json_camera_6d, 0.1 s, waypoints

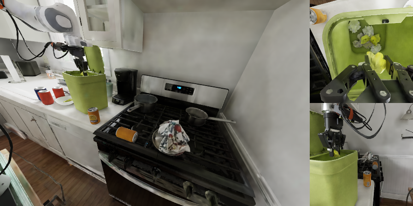R -508 -210 656, -10 86 51, -83 -35 43, 35. Camera 438, 10 -89 -44
{"arm": {"position": [-0.508, -0.210, 0.656], "rotation": [-0.545, 0.379, -0.748, -0.833, -0.348, 0.430], "gripper": 0.035}}

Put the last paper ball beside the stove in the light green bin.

{"arm": {"position": [-0.530, -0.137, 0.693], "rotation": [-0.508, 0.404, -0.761, -0.859, -0.305, 0.411], "gripper": 0.000}}
